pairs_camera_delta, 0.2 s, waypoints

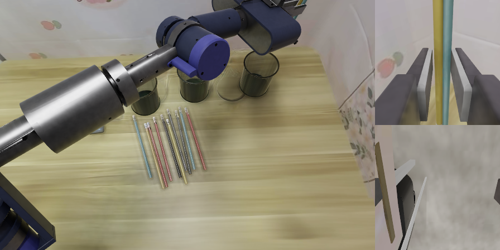R 547 129 475, 1 43 90, 100 -2 0, 90. L 228 -249 536, 80 -37 47, 56 75 -36, 14. Camera 629, -2 -44 -90

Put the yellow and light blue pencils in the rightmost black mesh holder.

R: position x=+2 y=+0 z=+1 rotation rx=+0.1 ry=+0.0 rz=+0.0 grip=-1 | L: position x=-2 y=+3 z=+5 rotation rx=+0.0 ry=-0.1 rz=-0.1 grip=-5
